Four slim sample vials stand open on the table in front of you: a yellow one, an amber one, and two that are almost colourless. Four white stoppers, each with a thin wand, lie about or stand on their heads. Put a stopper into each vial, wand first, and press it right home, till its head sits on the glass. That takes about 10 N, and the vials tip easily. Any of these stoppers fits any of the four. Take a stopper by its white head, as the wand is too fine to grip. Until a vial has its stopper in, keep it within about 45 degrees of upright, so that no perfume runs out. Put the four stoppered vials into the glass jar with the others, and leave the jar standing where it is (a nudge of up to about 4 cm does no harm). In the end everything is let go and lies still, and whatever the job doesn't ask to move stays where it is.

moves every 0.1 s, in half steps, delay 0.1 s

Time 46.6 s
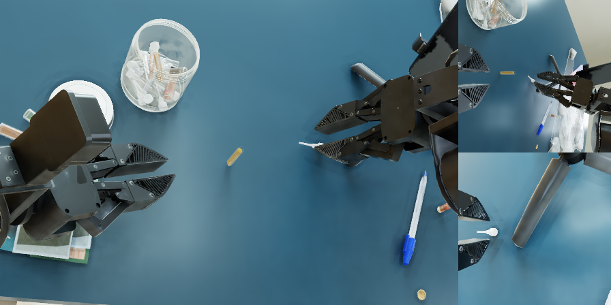C559 R594668343465593513496513401024e649609257 L535649315579547539545500411016e432585229

R499520496
R499518496
R500514498e511490504
R498510498e513486508
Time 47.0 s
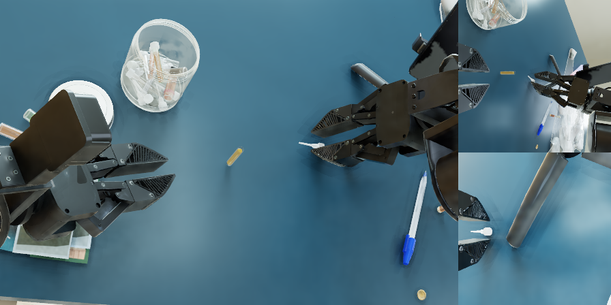C559 R593672343464592513496512401024e649609257 L535649315579547539545500411016e432585229

R506504501500502498476
R506504499500502498476
R506504497500502500484
R504502497500500500492
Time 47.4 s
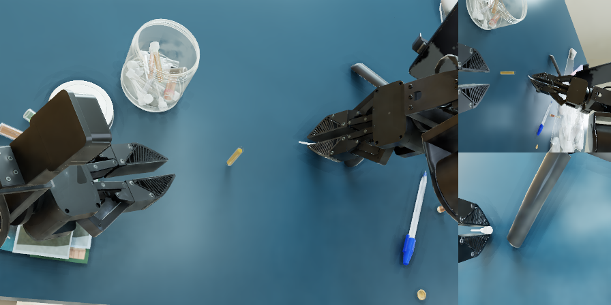C559 R593672343464592514495513401009e650608258 L535649315579547539545500411016e432585229

R504504497498500498492
R504502497498500498492
hold
hold
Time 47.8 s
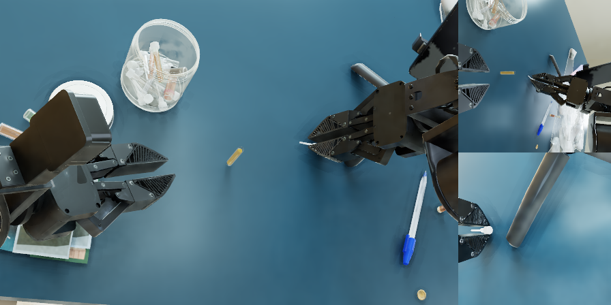C559 R593672343465593513495512401009e650608258 L535649315579547539545500411016e432585229

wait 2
R498492498
R495484497
R470462490520480501492
R449446485538458500492
R450458479554440496492
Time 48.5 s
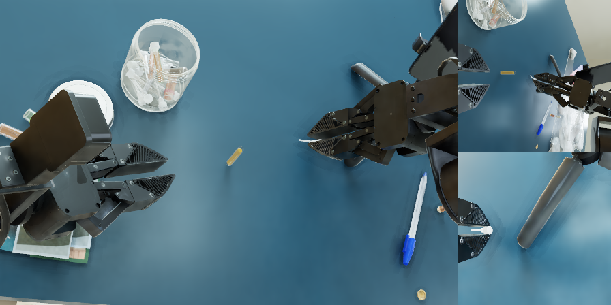C559 R589666342463591520509525404009e655606255 L535649315579547539545500411016e432585229

R463472483566430492492
R472484478568430484492
R472484478569434477492
R466484475569436474492
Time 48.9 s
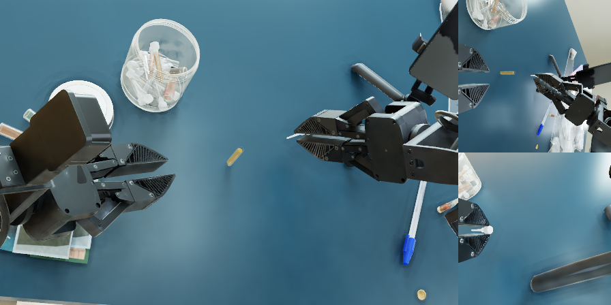C559 R582660340456578544554562443009e665602246 L535649315579547539545500411016e432585229

R466486477570438469492
R464486477571444463492
R462486477573448461492
R458486474572452457492
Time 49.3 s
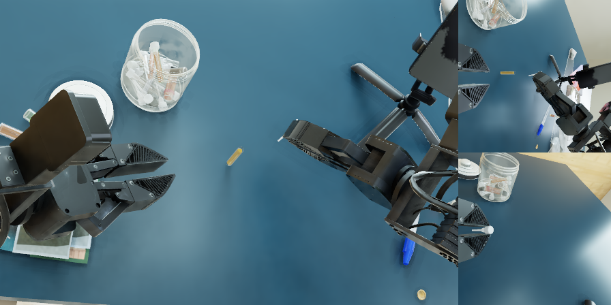C559 R575656338453560565582557508009e670599242 L535649315579547539545500411016e432585229

R462490475572458453492e495516479
R451486473570464451492e485528482
R445488470569470449492
R447498472540482470492
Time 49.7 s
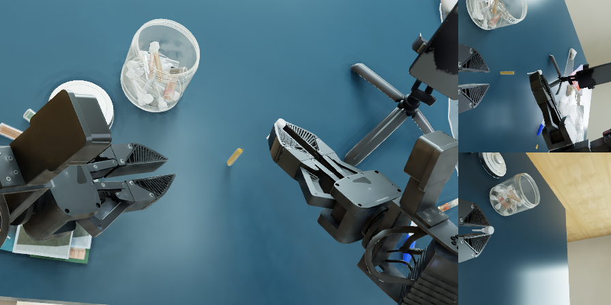C559 R568652334453538580587506549009e669602240 L535649315579547539545500411016e432585229

R458512478511494490492
R479506493
R490506498
R498504502
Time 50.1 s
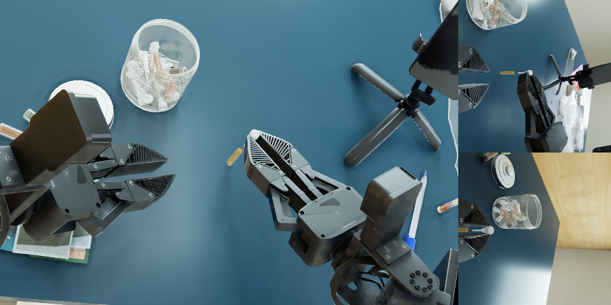C559 R563655331452536580586500551009e666605240 L535649315579547539545500411016e432585229

hold
R496496501
R496496501
R496496501
R498496500
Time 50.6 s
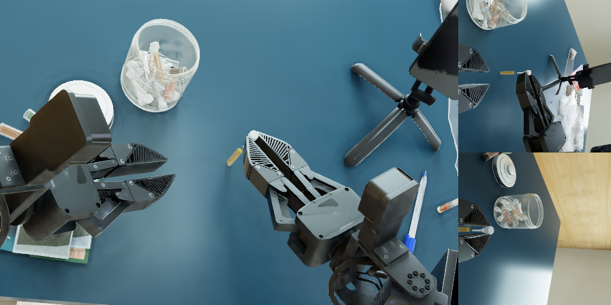C559 R562655331452536580586500551009e665605240 L535649315579547539545500411016e432585229

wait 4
R500510500
R502522500
R502536498
R501540496
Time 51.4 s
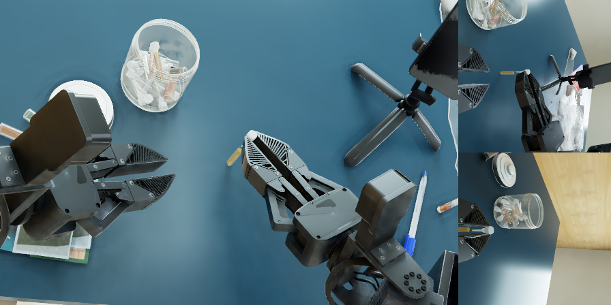C559 R562657332452535580586499551009e664606240 L535649315579547539545500411016e432585229

R499534496
R499530496
R500520498
R502512498
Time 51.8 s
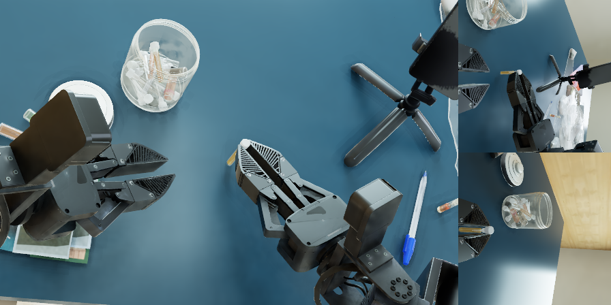C559 R562662332452536580586499551009e663608239 L535649315579547539545500411016e432585229

R502504498
R502504498
R500504498
R502504498
R502504498
R500504498
R502504498
R502504498
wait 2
R504512497
R506520497498500498492
R507526493495500497492
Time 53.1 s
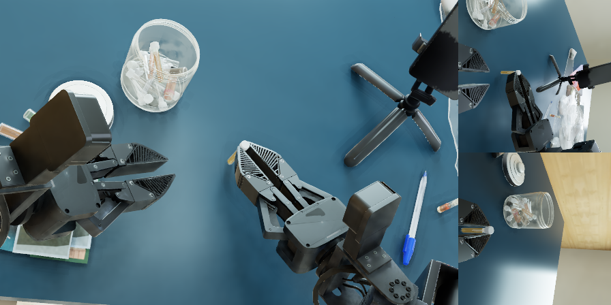C559 R562663332452535580586500552009e663608239 L535649315579547539545500411016e432585229

R509530491493500495492
R511530490493500495492
R512538488493500493492
R512536488493500493492
R512534488493500495492
R512534488493500495492
R512534488493500493492
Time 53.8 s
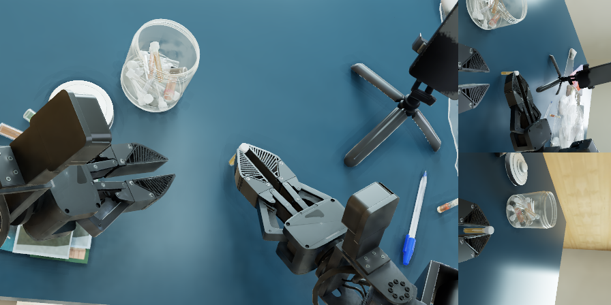C559 R563664332452536580586500552009e662608239 L535649315579547539545500411016e432585229

R512534488493502493492
R512534488493502493492
R512534486493500495492
R510536486493500495492
R512534486493500493492
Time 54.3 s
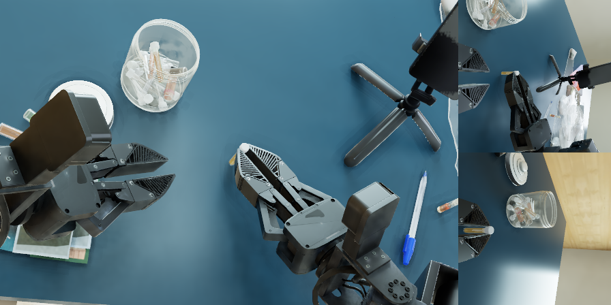C559 R563664332452536580586500552009e663608239 L535649315579547539545500411016e432585229

R512534488493500493492
R512534488493500493492
R499496496497500496492
R488456504500500502492
R469412525498498500492
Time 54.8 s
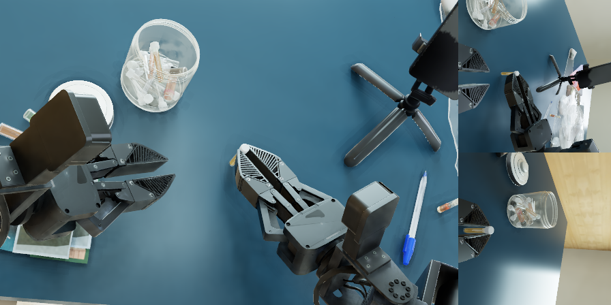C559 R563663330452538579586500552009e662607241 L535649315579547539545500411016e432585229

R453376550498498498492
R436368572488492488492
R424386576474488478492e428480630
R415386594472486474492e388466654
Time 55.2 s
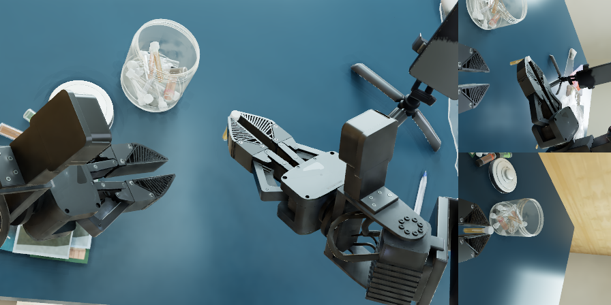C559 R552648339454557568583499556009e655602257 L535649315579547539545500411016e432585229

R412400600470486476492
R421436595474486478492
R432466585477488481492
R448518558480492485492
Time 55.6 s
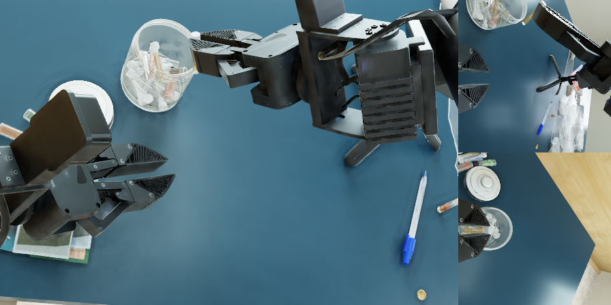C559 R537639354459578548576500565009e633592281 L535649315579547539545500411016e432585229

R462546544486494488492
R479568523493496491492
R488564514
R492548503
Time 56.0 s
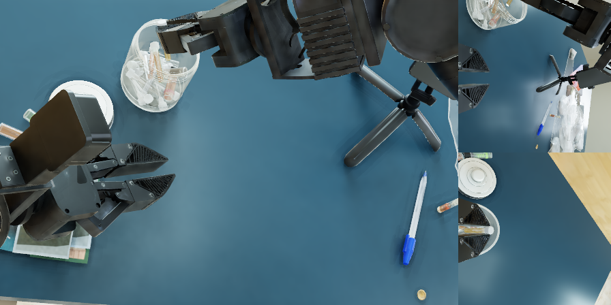C559 R532651360463583542574500567009e620586287 L535649315579547539545500411016e432585229

R494532499
R492508501
R494498501
R494494501
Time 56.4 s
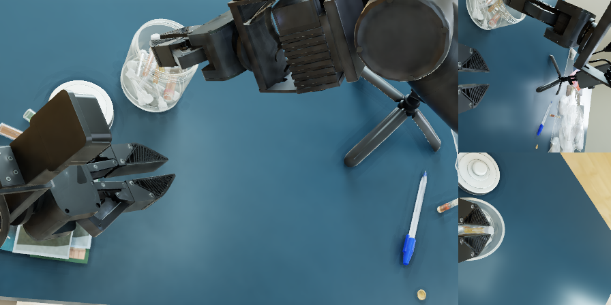C559 R532656360463583541574500567009e619588287 L535649315579547539545500411016e432585229

R494494501
R494494501
R494492503
R494494503
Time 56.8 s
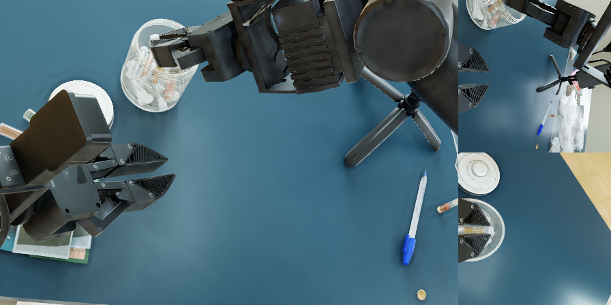C559 R532656360463583541574500567009e619588287 L535649315579547539545500411016e432585229

R496494503
R498496502
hold
hold
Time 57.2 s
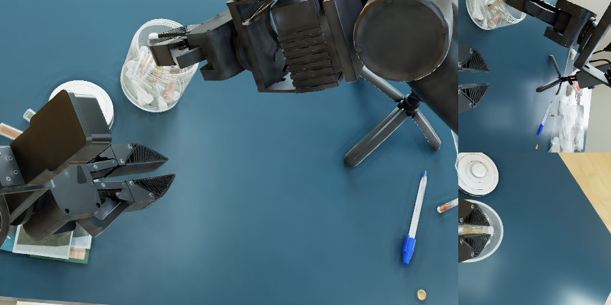C559 R532655360463583541574500567009e619588287 L535649315579547539545500411016e432585229

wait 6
R500498500500500500514
R500498500500500500507
R500496500500500500505
R502496498
R505476493
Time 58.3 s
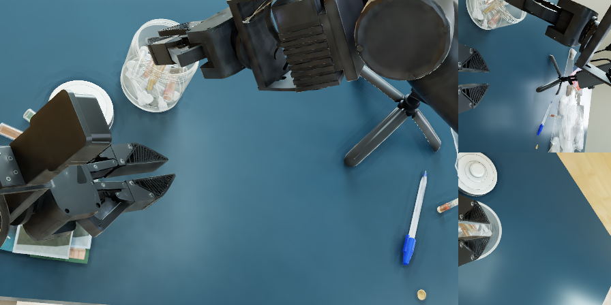C559 R531654360462583542574500567016e620587287 L535649315579547539545500411016e432585229

R509456491
R517422481
R528400470e543472506
R523418478e537474507
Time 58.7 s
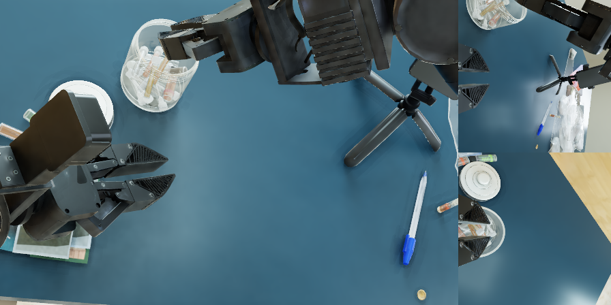C559 R535641355462583541574501567016e623585287 L535649315579547539545500411016e432585229

R521450491
R509482493
R504494497
hold
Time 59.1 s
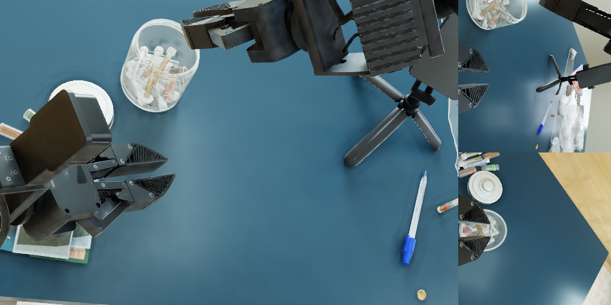C559 R537635354462583542574500567016e627583288 L535649315579547539545500411016e432585229

hold
hold
hold
hold
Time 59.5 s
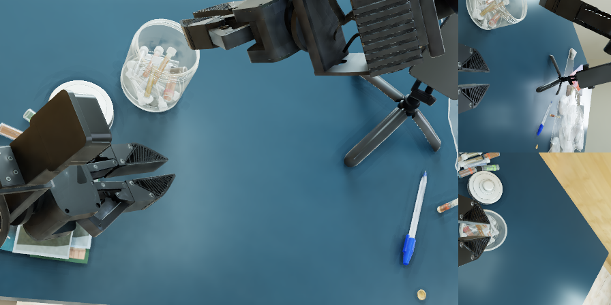C559 R537635354462583542574500567016e627583288 L535649315579547539545500411016e432585229

hold
hold
hold
hold
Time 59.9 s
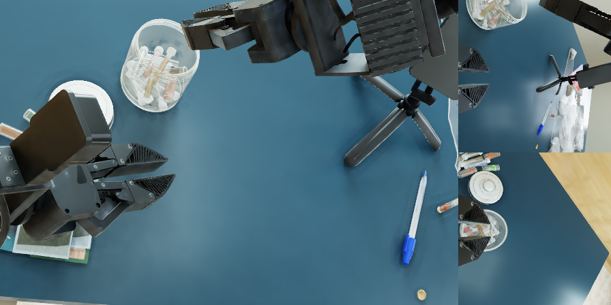C559 R537635354463583542574500567016e627583288 L535649315579547539545500411016e432585229

hold
hold
hold
hold
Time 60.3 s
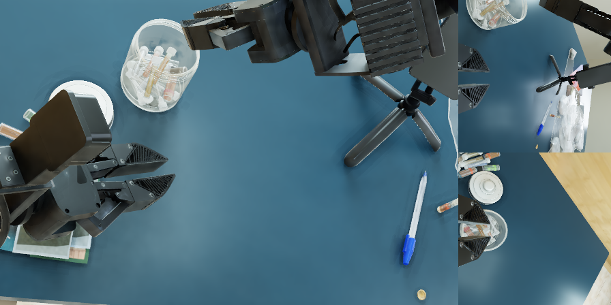C559 R537635354463583542574500567016e627583288 L535649315579547539545500411016e432585229

done
